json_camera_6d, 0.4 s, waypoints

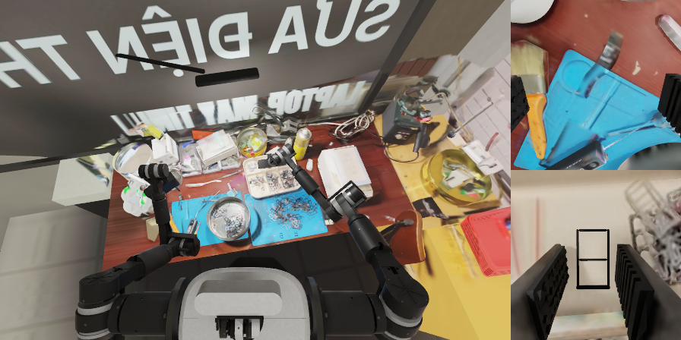R 82 -31 1370, -4 7 100, 99 -15 5, 29. L -433 123 1209, 5 42 91, 76 -61 23, 80. Camera 1249, -2 -43 -90
{"right": {"position": [0.082, -0.031, 1.370], "rotation": [-0.152, -0.987, 0.059, 0.988, -0.149, 0.045], "gripper": 0.029}, "left": {"position": [-0.433, 0.123, 1.209], "rotation": [-0.648, -0.677, 0.349, 0.760, -0.607, 0.232], "gripper": 0.080}}

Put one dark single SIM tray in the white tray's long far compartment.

{"right": {"position": [0.084, -0.040, 1.281], "rotation": [-0.163, -0.981, 0.110, 0.986, -0.157, 0.055], "gripper": 0.029}, "left": {"position": [-0.435, 0.123, 1.209], "rotation": [-0.648, -0.677, 0.349, 0.760, -0.607, 0.232], "gripper": 0.080}}
